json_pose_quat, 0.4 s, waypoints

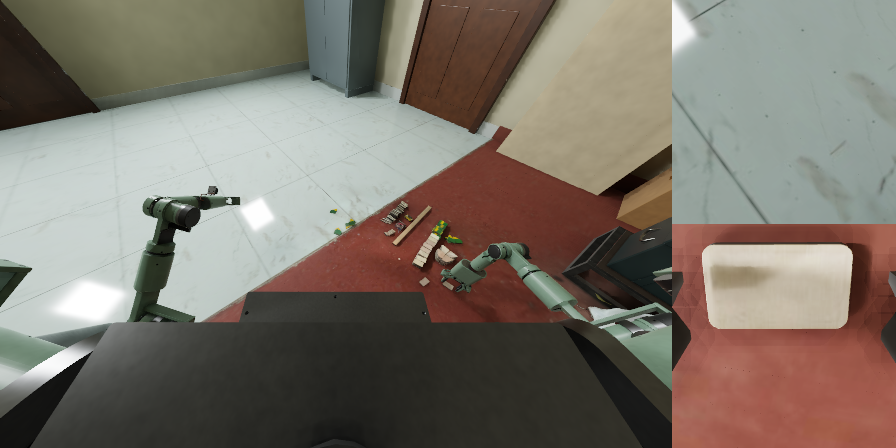R 433 -570 23, 0 1 -100, -66 -75 -1, 59. L 675 456 367, 74 1 -67, -2 -100 -3, 75. Base. Camera 104 2 941, 61 0 -79, 0 -100 1
{"right": {"position": [0.433, -0.570, 0.023], "rotation": [0.004, -0.935, 0.355, 0.003], "gripper": 0.059}, "left": {"position": [0.675, 0.456, 0.367], "rotation": [0.009, -0.914, 0.013, -0.406], "gripper": 0.075}, "base": [0.000, 0.000, 0.000]}

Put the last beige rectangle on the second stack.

{"right": {"position": [0.435, -0.569, 0.013], "rotation": [0.003, -0.935, 0.354, 0.003], "gripper": 0.060}, "base": [0.000, 0.000, -0.001]}
